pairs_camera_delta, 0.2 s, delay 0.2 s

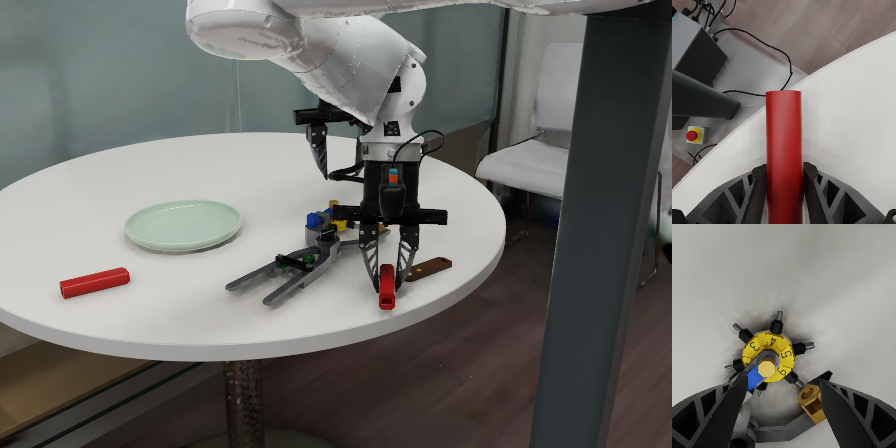R 7 -84 1136, 0 92 39, 97 -9 23, 52. L 67 73 952, -2 99 14, -100 -3 5, 20. Camera 465, 0 -92 -39

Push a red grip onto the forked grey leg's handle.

R: position x=+0 y=+0 z=+0 | L: position x=-30 y=-2 z=-31 rotation rx=+0.4 ry=-22.1 rz=-9.6 grip=-20
